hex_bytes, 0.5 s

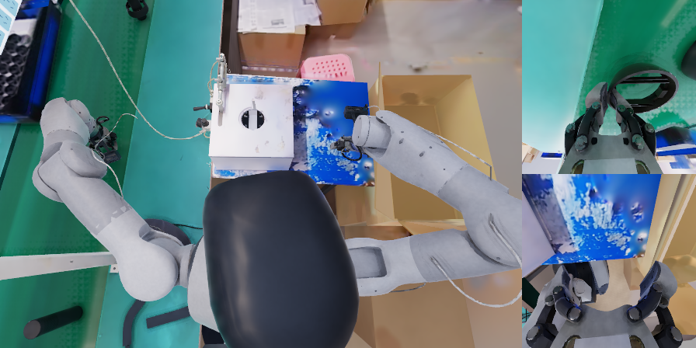R 310 794 323, 9 97 22, 99 -6 -11, 125. L -599 917 387, 0 100 0, -91 0 -41, 4. Camera 960, 0 96 28, 100 0 0

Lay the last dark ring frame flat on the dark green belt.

7DA85A8387618587C000B7FB8128C1800800800FFF
